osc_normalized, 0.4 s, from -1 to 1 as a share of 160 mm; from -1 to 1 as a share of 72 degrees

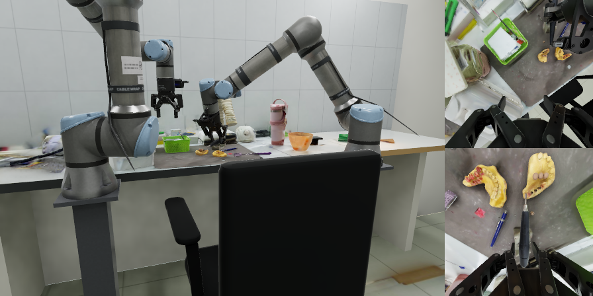R 486 -32 44, 26 -22 -94, 63 77 -1, 44. L 373 226 185, 0 0 -100, -63 -78 0, 87. Camera -856 351 316, 93 -29 -22, -29 -96 0

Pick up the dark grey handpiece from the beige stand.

[-0.177, -0.018, 0.331, -0.002, 0.001, 0.000, -0.61, 0.000, 0.000, 0.000, 0.000, 0.000, 0.000, -1.00]
